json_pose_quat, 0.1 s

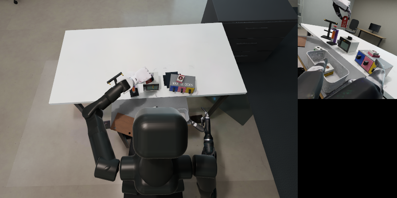R 321 -265 153, 70 71 -1, 68 -67 30, 92, tips 1 72 171, 2 176 175, -12 94 122, -29 102 125, -45 106 121. L 556 31 230, 50 -7 -86, 34 -90 27, 39, tips -3 101 159, -3 164 162, 11 110 106, 31 106 108, 49 108 108. Camera -92 20 1174, 46 0 -89, -2 -100 -1
{"right": {"position": [0.321, -0.265, 0.153], "rotation": [0.169, -0.607, -0.370, -0.683], "gripper": 0.092, "thumb": [0.001, 0.072, 0.171], "index": [0.002, 0.176, 0.175], "middle": [-0.012, 0.094, 0.122], "ring": [-0.029, 0.102, 0.125], "little": [-0.045, 0.106, 0.121]}, "left": {"position": [0.556, 0.031, 0.230], "rotation": [0.090, 0.942, 0.207, 0.247], "gripper": 0.039, "thumb": [-0.003, 0.101, 0.159], "index": [-0.003, 0.164, 0.162], "middle": [0.011, 0.110, 0.106], "ring": [0.031, 0.106, 0.108], "little": [0.049, 0.108, 0.108]}}

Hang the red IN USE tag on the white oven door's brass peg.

{"left": {"position": [0.545, 0.021, 0.197], "rotation": [0.072, 0.954, 0.179, 0.229], "gripper": 0.000, "thumb": [-0.003, 0.100, 0.159]}}
